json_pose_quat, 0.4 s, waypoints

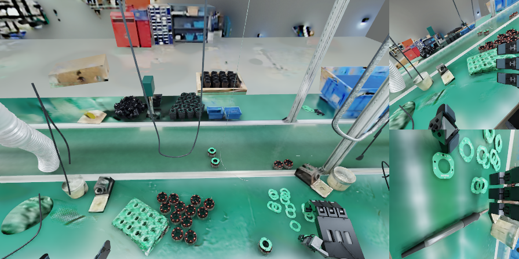R 336 -457 26, 17 -8 -98, -67 72 -18, 97, tips -114 -48 141, -146 -156 135, -122 -179 135, -95 -196 128. L 218 409 141, 89 29 -35, 30 -95 -3, 114, tips -111 41 144, -161 174 130, -136 197 130, -109 215 122. Base. Camera 41 2 816, 75 0 -66, 0 -100 0
{"right": {"position": [0.336, -0.457, 0.026], "rotation": [0.067, -0.369, 0.924, -0.069], "gripper": 0.097, "thumb": [-0.114, -0.048, 0.141], "index": [-0.146, -0.156, 0.135], "middle": [-0.122, -0.179, 0.135], "ring": [-0.095, -0.196, 0.128]}, "left": {"position": [0.218, 0.409, 0.141], "rotation": [0.099, -0.814, -0.118, -0.559], "gripper": 0.114, "thumb": [-0.111, 0.041, 0.144], "index": [-0.161, 0.174, 0.130], "middle": [-0.136, 0.197, 0.130], "ring": [-0.109, 0.215, 0.122]}, "base": [0.000, 0.000, 0.000]}

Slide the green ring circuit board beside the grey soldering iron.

{"right": {"position": [0.332, -0.461, 0.026], "rotation": [0.065, -0.367, 0.925, -0.071], "gripper": 0.096, "thumb": [-0.115, -0.048, 0.141]}, "left": {"position": [0.219, 0.409, 0.141], "rotation": [0.098, -0.814, -0.118, -0.560], "thumb": [-0.112, 0.041, 0.144], "middle": [-0.135, 0.196, 0.130]}}
